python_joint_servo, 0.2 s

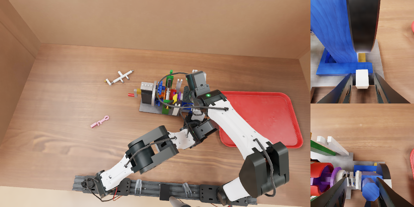R joints 26 101 77 -34 14 24, 417 -97 146, 57 -1 -82, -3 -100 -2, 41. L joints -59 132 77 8 -44 -36, 371 -132 24, 85 -6 -53, -7 -100 0, 32. Camera 36 57 868, 40 1 -92, 7 -100 2
right.servo_j([0.452, 1.761, 1.342, -0.602, 0.252, 0.412])
right.gripper.move(0.041)
left.servo_j([-1.035, 2.298, 1.342, 0.136, -0.761, -0.625])
left.gripper.move(0.032)

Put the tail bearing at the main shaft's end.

right.servo_j([0.444, 1.766, 1.342, -0.602, 0.286, 0.400])
right.gripper.move(0.042)
left.servo_j([-1.038, 2.281, 1.334, 0.139, -0.777, -0.628])
left.gripper.move(0.033)
